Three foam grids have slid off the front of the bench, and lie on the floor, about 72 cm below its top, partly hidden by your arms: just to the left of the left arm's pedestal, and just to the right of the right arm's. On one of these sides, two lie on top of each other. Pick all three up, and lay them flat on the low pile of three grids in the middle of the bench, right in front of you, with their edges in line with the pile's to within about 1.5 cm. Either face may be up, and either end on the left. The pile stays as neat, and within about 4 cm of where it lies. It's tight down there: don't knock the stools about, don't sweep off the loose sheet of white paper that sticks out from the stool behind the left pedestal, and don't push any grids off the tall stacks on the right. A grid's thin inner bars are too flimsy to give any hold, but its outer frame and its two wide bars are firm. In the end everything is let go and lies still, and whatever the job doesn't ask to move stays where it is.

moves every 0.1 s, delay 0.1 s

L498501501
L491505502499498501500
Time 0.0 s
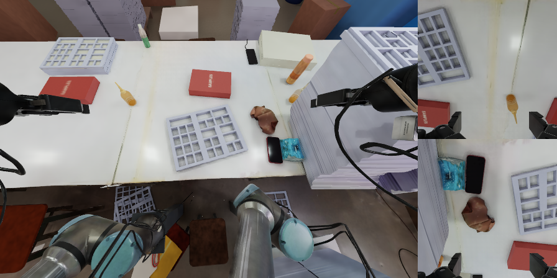C568 R586570309500588548400502496087 L412570299497587549400501493088

L481512504498496502500
L468521506496494502500
L453531507495491503500
L437540506493489504500
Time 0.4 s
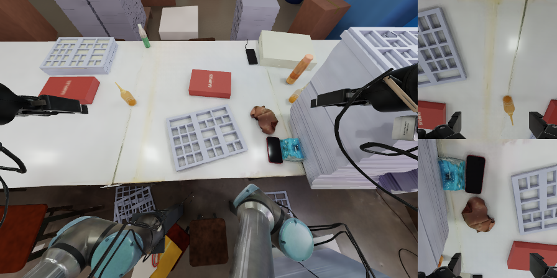C568 R586570309500588548400502496087 L408572300495588548400500490088

L421549502491487504500
L407558495490485504500
L393567484488483503500
L415554484491486502500
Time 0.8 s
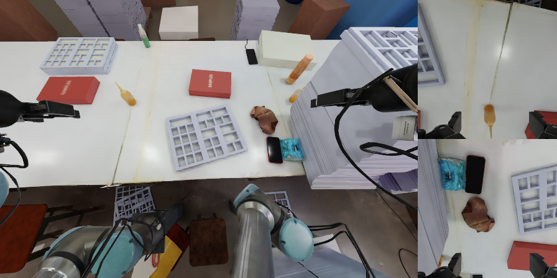C568 R586570309500588548400502496087 L391583301487590541402495480088

L407560472490485501500
L400567459489484500500
L420554464491487500500
L410564448490485499500
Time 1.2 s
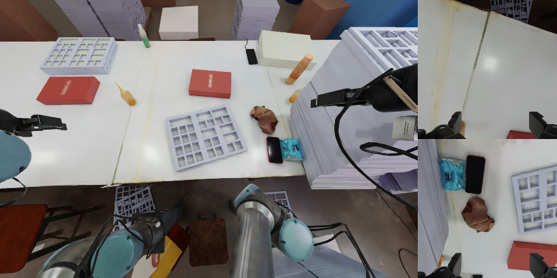C568 R586570309500588548400502496087 L368598295481593531406492468088

L405572430489483497500
L424559440491486497500
L419568421491484496500
L420575403491483495500
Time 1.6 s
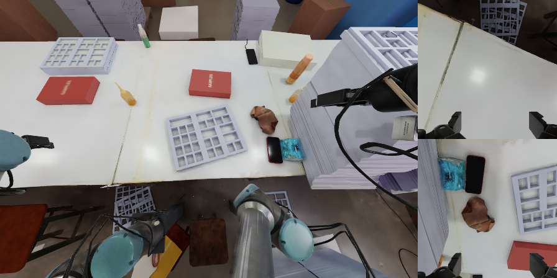C568 R586570309500588548400502496087 L346613282479596520410490457088

L437561419493486496500
L438569401492485494500
L444574386493484493500
L458560406494487494500
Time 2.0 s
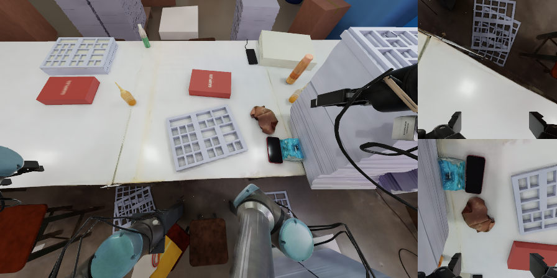C568 R586570309500588548400502496087 L329629261481598511416490446088

L464566391495485492500
L473569381495484492500
L482555404496488493500
L490559395497487492500
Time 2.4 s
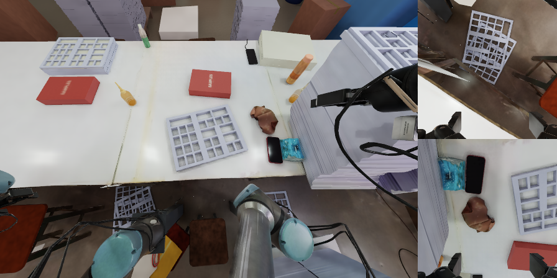C568 R586570309500588548400502496087 L319645235486599504423492437088

L499560391498486492500
L507563386498485491500
L509549410499488493500
L515547414499489494500
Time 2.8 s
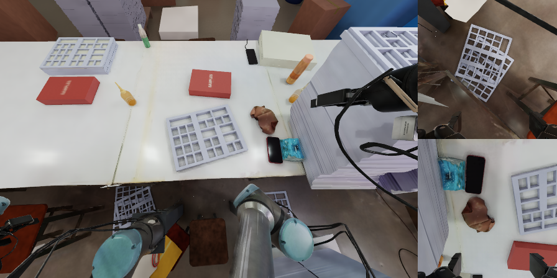C568 R586570309500588548400502496087 L317659209492600501430495428088

L519543422500490494500
L521540428500491495500
L521535437501492495500
L518526453501494496500
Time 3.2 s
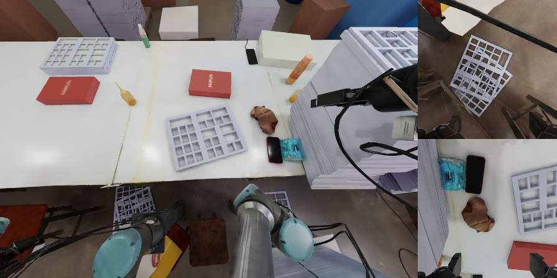C568 R586570309500588548400502496087 L321670190497600500437498423088

L513517469501496497500
L508510482
L504506491
L502503496
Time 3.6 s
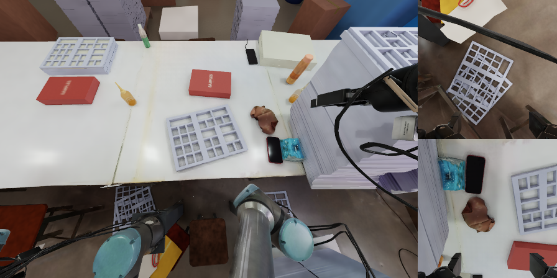C568 R586570309500588548400502496087 L325675181500600500440500420088

L501502498
hold
hold
hold
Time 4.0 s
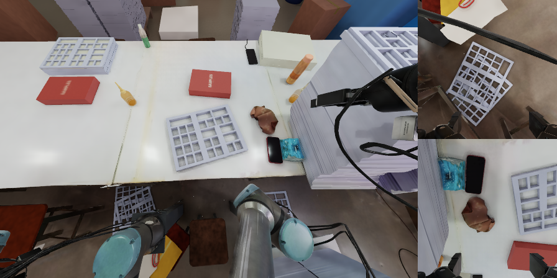C568 R586570309500588548400502496087 L325675180500600501440501420088

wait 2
L498501501
L492505501500498500500
L484511502500496500500
L472519502500493501500
L461530503500490501500
L451542503500487501500
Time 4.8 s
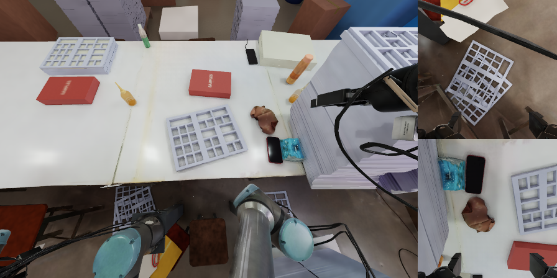C568 R586570309500588548400502496087 L322678180501600501442501418088

L443555503500484500500
L437569503500482500500
L434583502500480500500
L434599502500478500500
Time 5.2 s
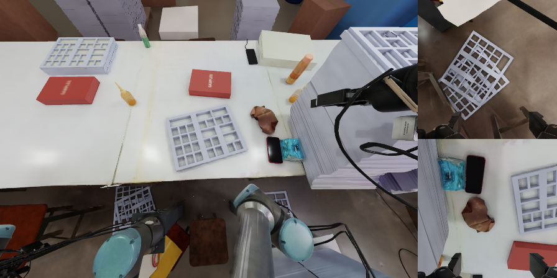C568 R586570309500588548400502496087 L309690181500600501453501412088

L437614501500476500500
L453592501500481500500
L459603500500480500500
L465615500500479500500
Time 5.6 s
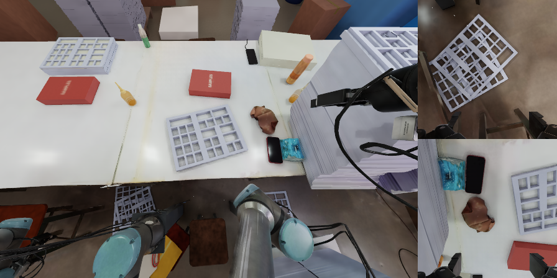C568 R586570309500588548400502496087 L294714181500600501469501405088

L471634499500477500500
L479610499500481500500
L488621498500480500500
L498631497499479500500
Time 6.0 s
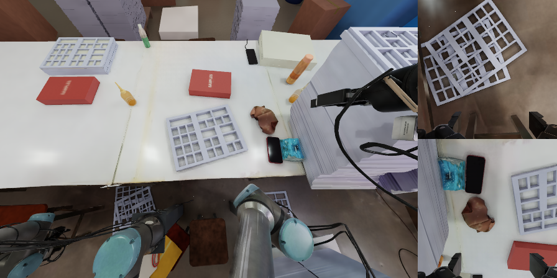C568 R586570309500588548400502496087 L287742181500600501486501401088

L501605497499483500500
L511619496499481500500
L522628495500479500500
L520603496500483500500
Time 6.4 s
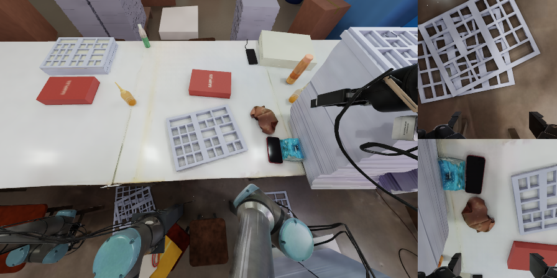C568 R586570309500588548400502496087 L287770181500600500502500400088

L530613495500482500500
L541618495500481500500
L553626495500480500500
L545599496500484500500
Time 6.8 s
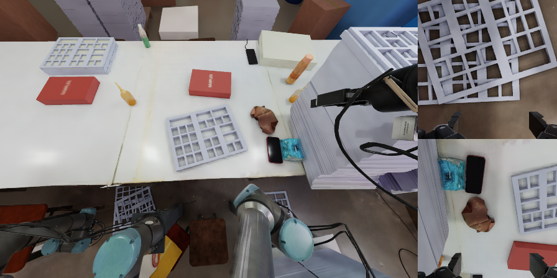C568 R586570309500588548400502496087 L294798180500600500517500402088

L552597495500484500500
L556592495500484500500
L561591495500484500500
L563586495500485500500
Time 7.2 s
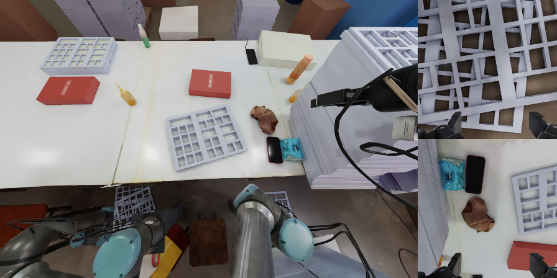C568 R586570309500588548400502496087 L306823179500600500531500405088

L559576496500486501500
L551561496500489501500
L538544497500492500500
L525527498500495500500
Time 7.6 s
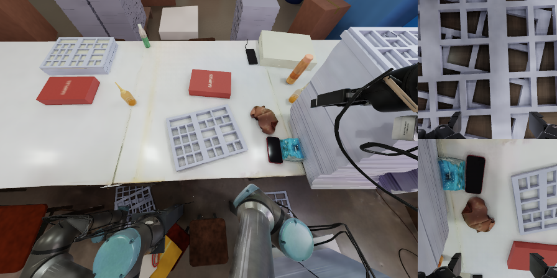C568 R586570309500588548400502496087 L320842178500600500542500409088

L514515499500497500500
L507508499
L503504499
L501502500
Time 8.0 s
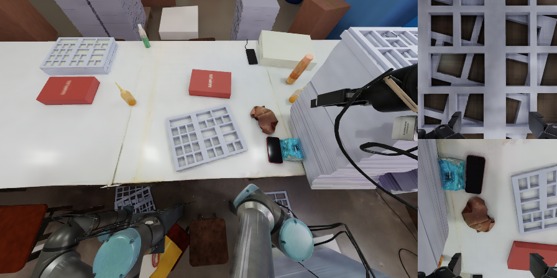C568 R586570309500588548400502496087 L325847177500600500544500410088

hold
hold
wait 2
L499503500500500500472
L499505499500500500472
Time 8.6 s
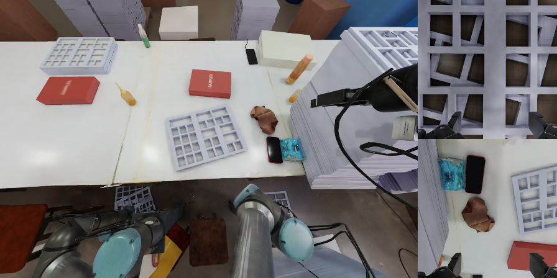C568 R586570309500588548400502496087 L325847177500600500545500411088

L500505499500500500472
L500507499
L501508499500500500481
L501508499
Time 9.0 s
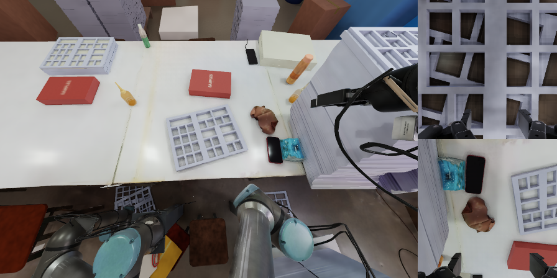C568 R586570309500588548400502496087 L325848177500600500545500411062

L501508499
L500507499
L500507499
L500506499
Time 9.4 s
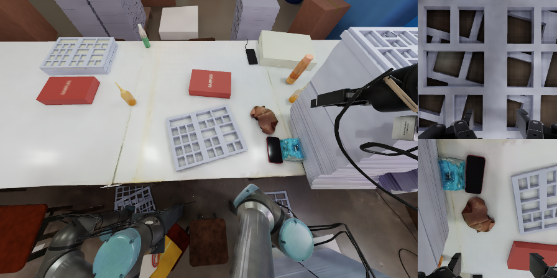C568 R586570309500588548400502496087 L325850177499600500545501411060

L501506499
L501505499
L501505499
L501505500
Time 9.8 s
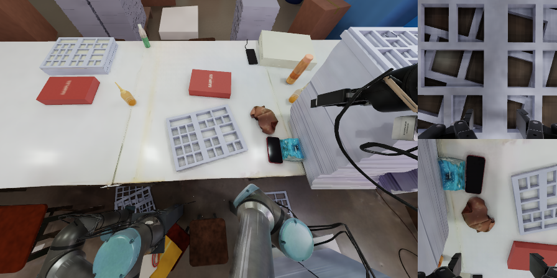C568 R586570309500588548400502496087 L325851177499600500545501411060

L501505500
L501504500
L501504500
L501504500
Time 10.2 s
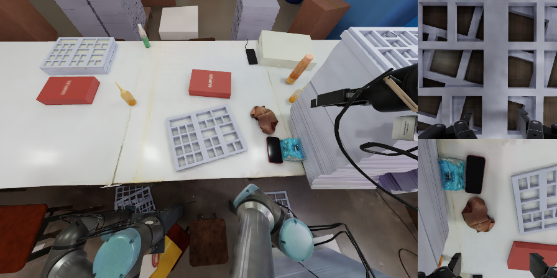C568 R586570309500588548400502496087 L325853177499600500545501411060

L500504500
L500504500
L500504500
L501504500
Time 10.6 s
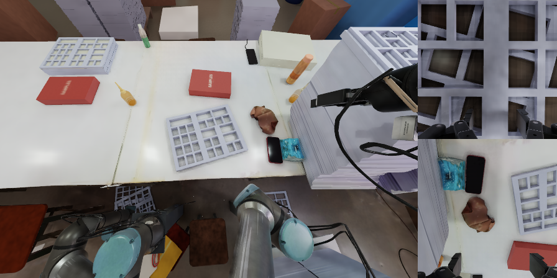C568 R586570309500588548400502496087 L324853177499600500545501411060

L501503500500500500460
L501502500500500500460
L501502500500500499460
hold
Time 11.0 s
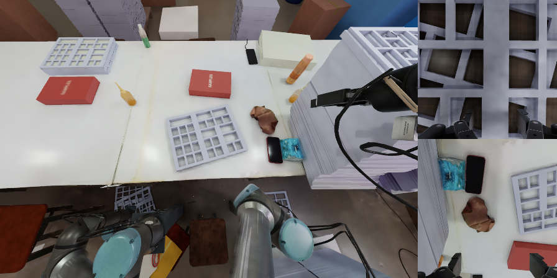C568 R586570309500588548400502496087 L325854177499600500545501411055

L500501500500500499460
L501500500500500500464
L501500500500500500472
L501500500500500500472
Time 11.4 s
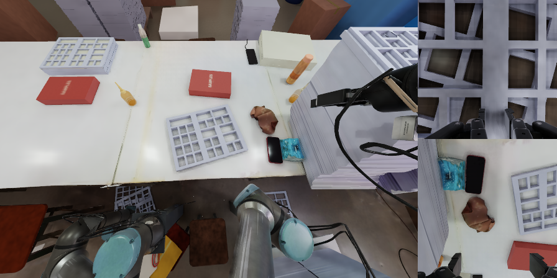C568 R586570309500588548400502496087 L325854177500600500545500411028

L500500500500500500472
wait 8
L500496500
L500492499
L496480497500502500490
L490469494500503500490
L479455487500507501490
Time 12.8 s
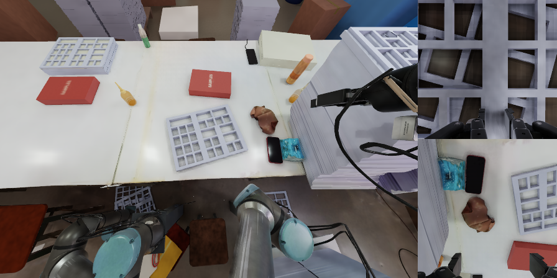C568 R586570309500588548400502496087 L325853177500600500545500411028

L470444482500511501490
L460435475500515501490
L454430471500517500490
L463445476500514500490
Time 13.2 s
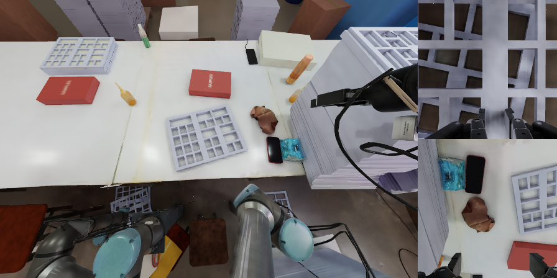C568 R586570309500588548400502496087 L319841173500600500538500407028

L461443475500515500490
L460440474500515500490
L459432474500515500490
L460424475500515500490
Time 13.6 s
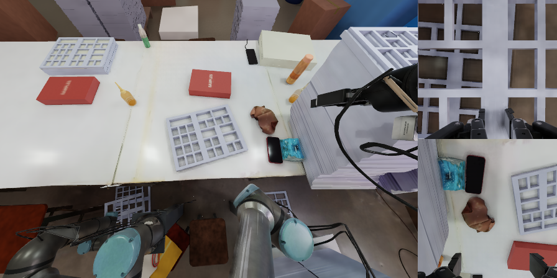C568 R586570309500588548400502496087 L309827167500600500525500403028

L470439481500512500490
L476434486500510500490
L481428490500508501490
L483419494500507501490
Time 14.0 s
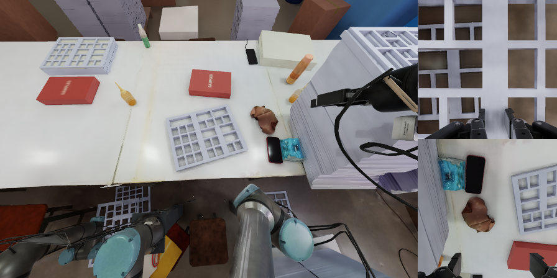C568 R586570309500588548400502496087 L301811162500600500515500401028

L485410496500506501490
L489429497500504500490
L491426499500503500490
L493424500500503500490
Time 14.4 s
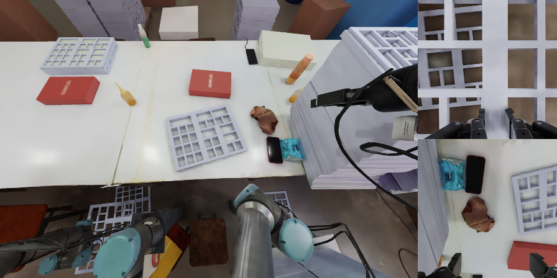C568 R586570309500588548400502496087 L298792161500600500510500401028

L494416502
L495408504
L497428504
L497426505500500500490
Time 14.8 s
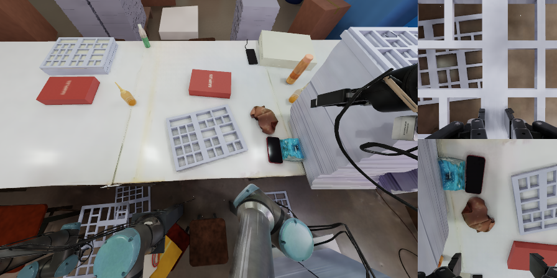C568 R586570309500588548400502496087 L296773161500600500508500400028

L498423506
L498415506
L499408506
L500428505
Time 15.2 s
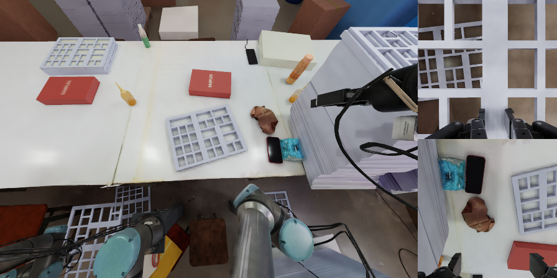C568 R586570309500588548400502496087 L296754162500600500508500400028

L501426505500499500490
L502424505
L503416505
L503409506
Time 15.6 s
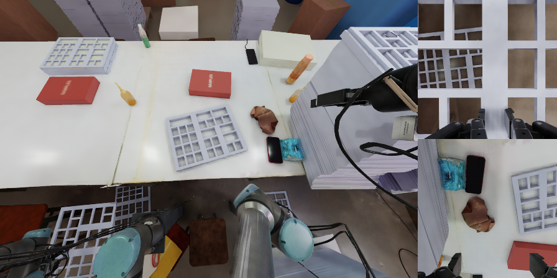C568 R586570309500588548400502496087 L296736163500600500509500400028

L503428505
L504426506
L505424508
L507417511
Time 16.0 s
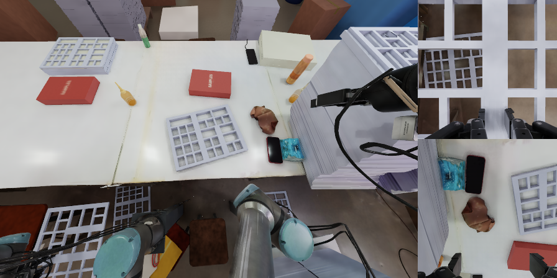C568 R586570309500588548400502496087 L297717164501600500510500400028

L509410515500501501490
L507430512
L509428515500502501490
L510427517500503500490
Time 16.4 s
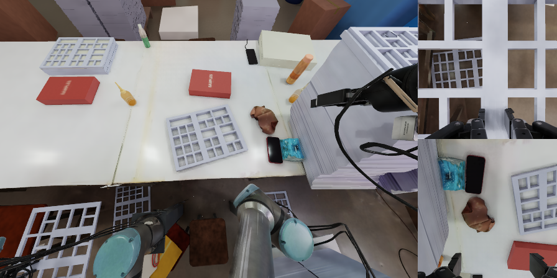C568 R586570309500588548400502496087 L298697167500600500509500400028

L512422525500504500490
L514417531500506500490
L511436526500505500490
L513437533500506500490
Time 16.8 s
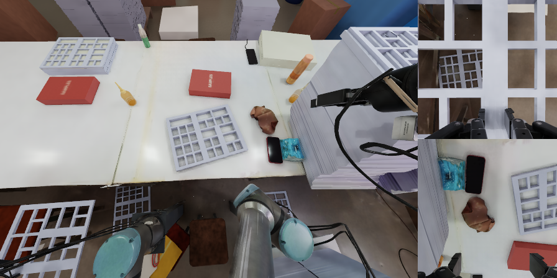C568 R586570309500588548400502496087 L301680172500600500506500400028

L514438540500507500490
L517434548500508500490
L519430555500509500490
L515446544500507500490
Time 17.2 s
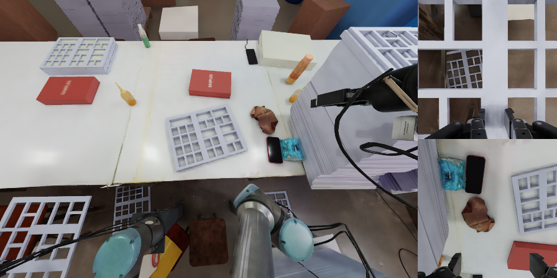C568 R586570309500588548400502496087 L304664181500600500501500400028

L516445546500508500490
L517444548500509500490
L520440555500510501490
L523437561500511501490
